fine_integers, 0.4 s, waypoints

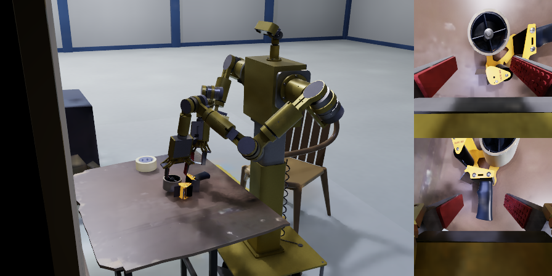R 384 1 108, 21 33 -92, 44 -87 -21, 71. L 519 98 107, 11 -20 -97, -98 -17 -7, 83. Camera 948 1675 882, -32 -88 -34, -94 34 0
38374,56,10784,-27628,-6062,-4031,7131,51907,9797,10705,23178,-19638,3313,8300

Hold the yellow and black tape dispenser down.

37986,853,5368,-29203,-6280,-2598,6338,51042,8294,6517,23282,-19751,3258,8300
